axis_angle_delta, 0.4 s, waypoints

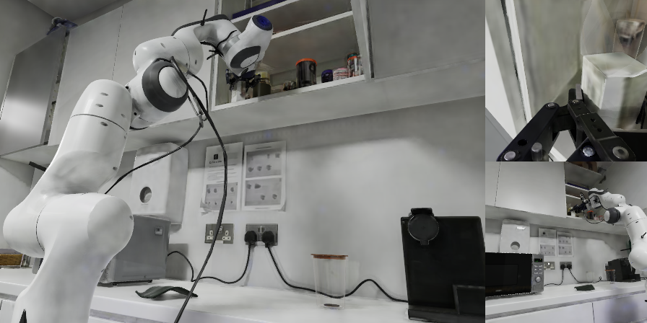R 648 70 752, 71 68 -17, 69 -72 0, 48. Camera -355 -561 130, 83 49 27, 50 -86 4

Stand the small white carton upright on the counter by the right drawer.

position: -0.1 0.0 0.0; rotation: 0.00 0.00 1.00 0.5; gripper: 0.8
